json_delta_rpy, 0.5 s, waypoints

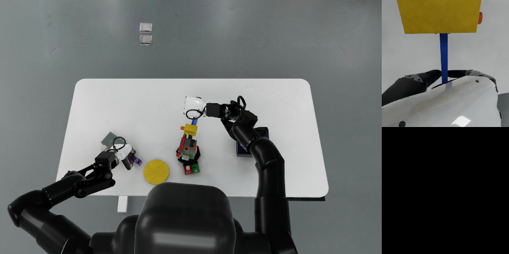R 549 -52 131, 20 -4 -98, 28 96 1, 7, tips -20 121 198, -21 156 219, -32 110 174, -53 115 167, -72 125 156. L 351 216 87, -20 -41 -89, 97 1 -23, 9, tips 30 120 189, 33 166 199, 39 126 149, 60 131 142, 82 135 135. Camera 15 -40 1221, 40 1 -92, -2 -100 -2

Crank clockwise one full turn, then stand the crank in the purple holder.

{"right": {"position": {"x": 0.0, "y": 0.2, "z": 0.1}, "rotation": {"roll": 0.0, "pitch": 0.0, "yaw": -0.1}, "grip": 0.00, "thumb": {"thumb_x": 0.0, "thumb_y": -0.1, "thumb_z": 0.1}, "index": {"index_x": 0.0, "index_y": -0.5, "index_z": -0.1}, "middle": {"middle_x": 0.1, "middle_y": 0.0, "middle_z": -0.2}, "ring": {"ring_x": 0.0, "ring_y": 0.0, "ring_z": -0.1}}, "left": {"position": {"x": -1.2, "y": -1.8, "z": -5.9}, "rotation": {"roll": -0.3, "pitch": -0.1, "yaw": -0.3}, "grip": 0.00, "thumb": {"thumb_x": 0.0, "thumb_y": -0.3, "thumb_z": 0.0}, "index": {"index_x": 0.0, "index_y": 0.5, "index_z": 0.1}}}
